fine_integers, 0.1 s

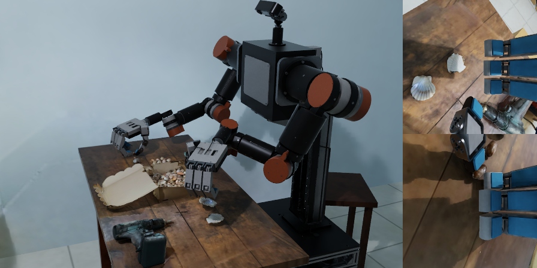R 566 -349 9, -4 -2 -100, -98 20 3, 0, tips -98 -72 132, -86 -91 121, -51 -89 93, -27 -105 90. L 480 343 138, -9 -8 -99, 21 97 -10, 15, tips -99 72 131, -88 97 123, -61 110 119, -34 124 112. Camera 948 1675 859, -32 -88 -34, -94 34 0
56579,-34910,915,19638,-24006,-167,0,-9794,-7158,13162,-8587,-9087,12093,-5081,-8866,9341,-2687,-10488,9019,48029,34278,13761,-3332,-30401,1365,1458,-9932,7228,13102,-8761,9674,12294,-6059,10984,11937,-3431,12356,11240

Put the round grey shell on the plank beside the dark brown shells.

56681,-34814,519,19615,-24081,-295,0,-9822,-7163,13145,-8611,-9125,12123,-5099,-8900,9398,-2687,-10488,9019,48013,34288,13736,-3327,-30402,1355,1600,-9856,7284,13056,-8751,9658,12280,-6053,10974,11928,-3421,12336,11219
